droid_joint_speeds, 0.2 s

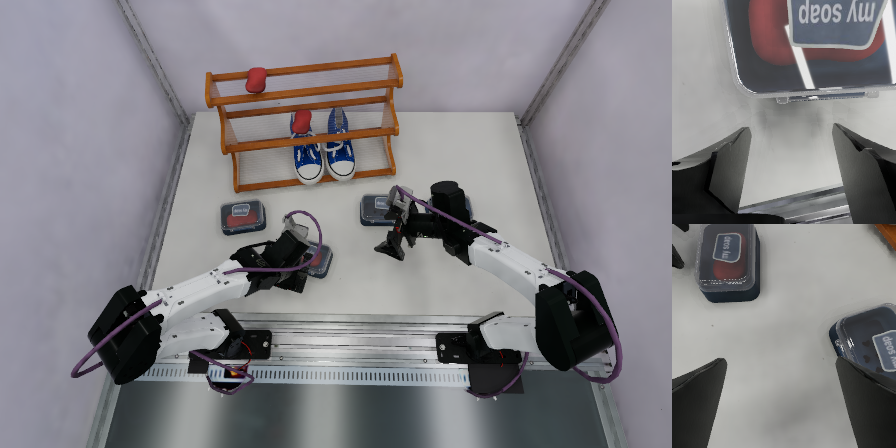R joints 24 74 38 1 -42 -24, 258 -72 125, 26 86 -43, 95 -31 -3, 94. L joints -46 63 31 -32 -15 -25, 169 171 34, 46 -12 -88, -30 -95 -2, 69. Camera -163 29 960, 47 2 -88, 2 -100 -1

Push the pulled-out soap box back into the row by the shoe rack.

[-0.57, -0.03, 0.15, -0.51, -0.41, -0.38, 0.00, -0.10, 0.38, 0.14, 0.27, 0.08, 0.11, 0.22]
